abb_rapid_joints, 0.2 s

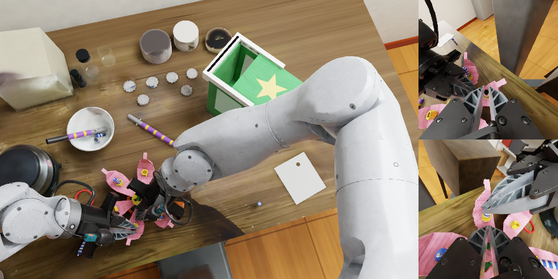R joints -15 -67 -41 -93 21 -13 15, 223 85 42, -26 67 -70, 68 64 36, 0. L joints 15 -30 36 -106 -8 -21 -32, 201 101 61, -27 -62 -73, -75 61 -24, 8. Camera 142 -34 870, 26 -11 -96, -27 -96 4
T_ROB_R: MoveAbsJ [-14.8,-67.4,-41.4,-92.8,20.6,-12.6,15.2], vmax, fine, tool0;
T_ROB_R: g_MoveTo 0.0;
T_ROB_L: MoveAbsJ [15.3,-29.5,35.9,-106.2,-7.9,-21.2,-31.7], vmax, fine, tool0;
T_ROB_L: g_MoveTo 7.7;

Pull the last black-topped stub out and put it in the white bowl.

T_ROB_R: MoveAbsJ [-14.9,-67.4,-41.6,-92.6,20.5,-12.4,15.3], vmax, fine, tool0;
T_ROB_R: g_MoveTo 0.3;
T_ROB_L: MoveAbsJ [14.4,-28.3,35.9,-107.7,-8.2,-21.0,-32.6], vmax, fine, tool0;
T_ROB_L: g_MoveTo 0.0;
